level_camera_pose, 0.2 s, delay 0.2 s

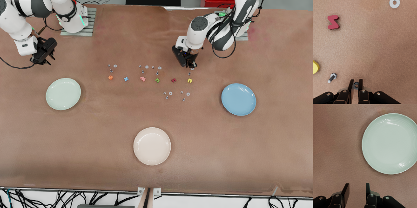R -545 859 520, 1 100 0, -49 0 -87, 32. L 197 996 578, 0 100 1, -44 -1 90, 12. Camera 1033, 1 95 31, 100 -1 0
R364715380501600500451500413032 L549749394500600501456499590012

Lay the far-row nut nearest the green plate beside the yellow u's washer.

L549753393500600500456500590000
